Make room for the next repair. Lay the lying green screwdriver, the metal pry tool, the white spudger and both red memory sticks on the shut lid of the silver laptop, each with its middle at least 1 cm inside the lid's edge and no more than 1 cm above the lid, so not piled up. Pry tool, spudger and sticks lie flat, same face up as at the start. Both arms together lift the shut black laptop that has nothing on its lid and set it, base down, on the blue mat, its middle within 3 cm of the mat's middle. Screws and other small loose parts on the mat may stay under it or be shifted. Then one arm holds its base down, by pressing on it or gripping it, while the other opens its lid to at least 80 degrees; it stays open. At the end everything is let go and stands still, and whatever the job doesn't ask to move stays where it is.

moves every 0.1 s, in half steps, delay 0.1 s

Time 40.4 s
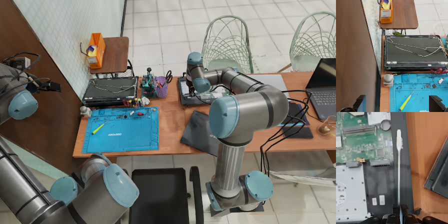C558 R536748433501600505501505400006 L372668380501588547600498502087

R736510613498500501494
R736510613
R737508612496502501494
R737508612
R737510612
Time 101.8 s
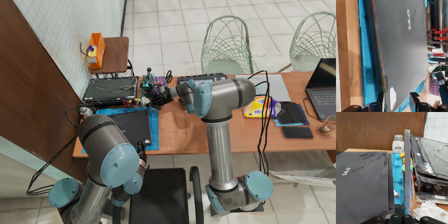C558 R463756419412546488486499599000 L462758356502557582501418557039

hold
hold
hold
hold
hold
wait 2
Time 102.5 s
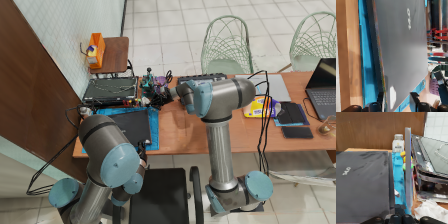C558 R463757418412546488486499599000 L463758356502557582501418557039

R492508500500504500500 L497508505
R485518501500506500500 L493516511
R482526500500508500500 L492522517
R482532500500508500500 L491528522
R486532499 L493522523
R490530500 L494516523
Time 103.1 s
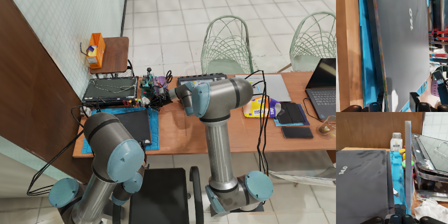C558 R461759418412546491489499599000 L462760358502557582501418557039

R494522499 L496510518
R498516500 L497506512
R498508500 L499504506
R500504502
hold
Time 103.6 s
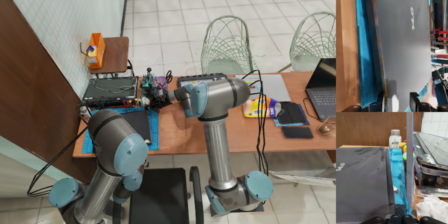C558 R460762418412546492490499600000 L461761360502557582501418557039

hold
hold
R500504500
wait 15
L500496502
L500490502
L500484502
L500478502
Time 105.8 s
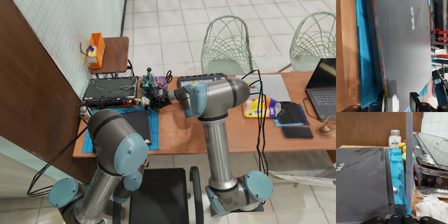C558 R460762419411546492490499600000 L461761361502557582501418557039

L500472502
L499466504
L499464504
L499464504
L499474504
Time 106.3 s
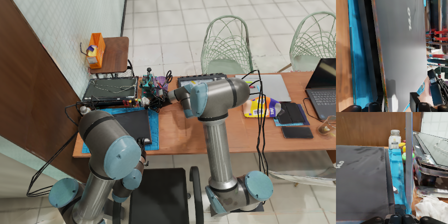C558 R460762419412546492490499600000 L461758361503557582501418557039

L500482502
L500490502
L500494502
L500496502
hold
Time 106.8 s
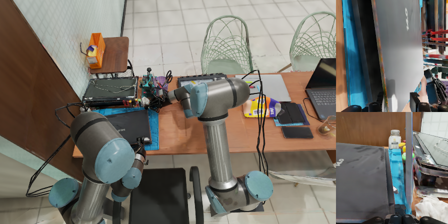C558 R460762419412546492490499600000 L461755361502557582501418557039

R500504498
R500504498
R500504498 L498504508498500500500
R500504498 L497512514496500499500
R500504498 L496490518492500500500
R500504498 L497468520487500501500
R500504498 L498432526484500500500
R500504498 L497402530480500499500
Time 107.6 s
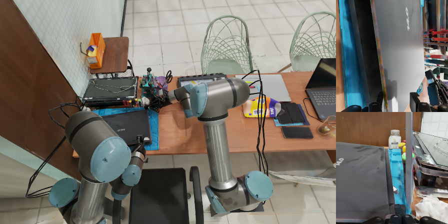C558 R460762419411546492490499600000 L461755362502559581501419559039

R500504498 L495384540478500499500
R500504498 L491374547477500501500
R500504498 L489372557477500501500
R500504498 L487372565477500501500
R500504498 L486378575477500501500
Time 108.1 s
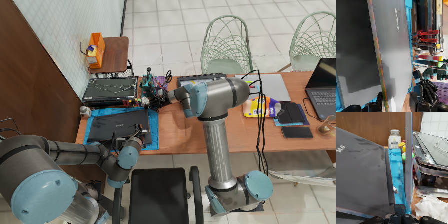C558 R460762419411546492490499600000 L460739369502569573502427569039

R500504498 L485382583475500500500
R500506498 L485390591475500500500
R500506498 L483396599476500498500
R500506498 L483406607476500498500
R500506498 L481414615476500498500
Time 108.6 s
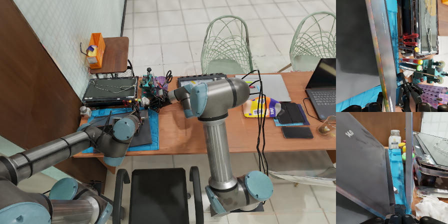C558 R460762419411546492490499600000 L458724380502577564502436577039

R500504498 L480424621475500500500
R500504498 L480434627475500500500
R500504498 L481448625477500501500
R500504498 L481458623477500501500
R501504496 L484470603482500500500
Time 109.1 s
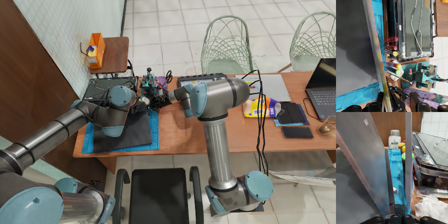C558 R460762419411546492490498600000 L455712400501585553502447585039

R501506496 L486480585486500499500
R501504496 L491488557490500500500
R501504496 L494492535
R501504496 L497496520
R501504496 L498498510
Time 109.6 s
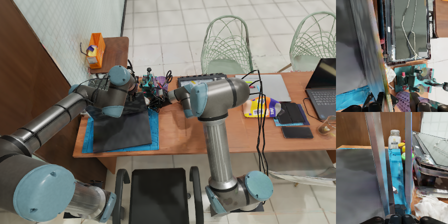C558 R460762419411546492490498600000 L454709411501589546502454589039

R501504496 L499498506
R501504496 L499498504
R501504496
R501504496
R501504496
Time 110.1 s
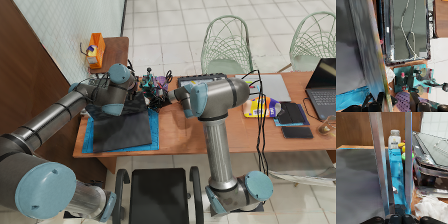C558 R460762419411546492490498600000 L453708412501589546502454589039

R501504496
R500504498
R504496499 L501492494
R506490499 L501482488
R522478501 L501468480
R536468502 L501456471
R561448502 L501444459
R580434500 L502434449
R586428492501500502540 L503432445
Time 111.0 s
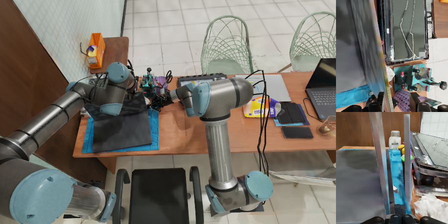C558 R464759419412546492490499600000 L453703409501589546502454589039

R586426485501500502540 L503434443
R570436482501500502540 L503444453
R556448482500500500540 L501456461
R536464488500500500531 L502470474
R522476493500500500515 L500482484
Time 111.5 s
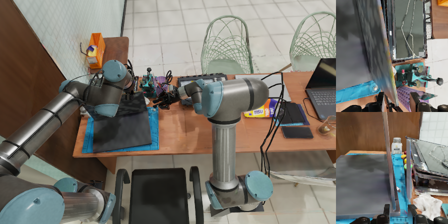C558 R475750417412546492490499600035 L454694402501589546502454589039

R511486496 L500490490
R506490499500500500505 L501496494
R504494499 L501498496
R502494500
R502496500
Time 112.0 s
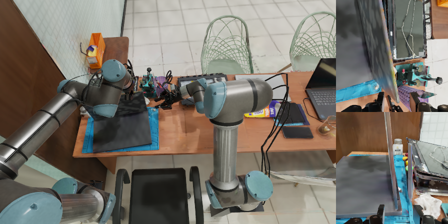C558 R477748416412546491490500599045 L454693401501589546502454589039

hold
hold
hold
hold
hold
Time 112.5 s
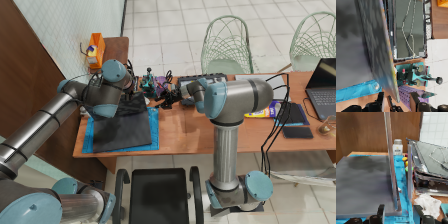C558 R477748416412546491490499600045 L454693400501589546502454589039

hold
hold
hold
hold
hold
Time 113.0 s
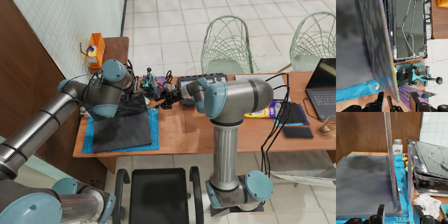C558 R477748416412546492490499600045 L454693400501589546502454589039

hold
hold
hold
hold
hold
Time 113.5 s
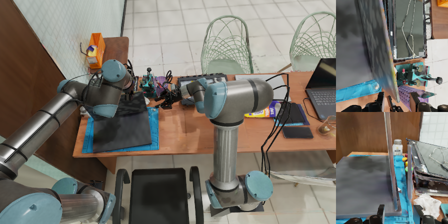C558 R477748416412546492490499600045 L454693400501589546502454589039

done
